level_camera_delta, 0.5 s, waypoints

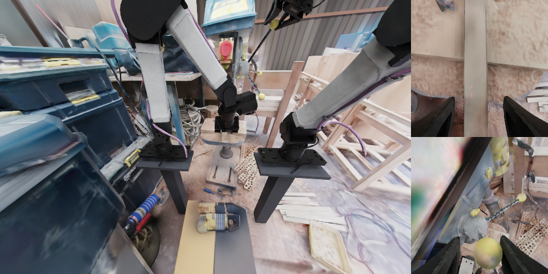R 235 -77 548, -30 53 79, 94 32 13, 40. L 83 314 483, 7 85 52, 99 0 -13, 49. Camera 376, -3 58 82, 100 6 0

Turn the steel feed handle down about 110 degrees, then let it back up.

R505504502500502499478 L490462497511508498501
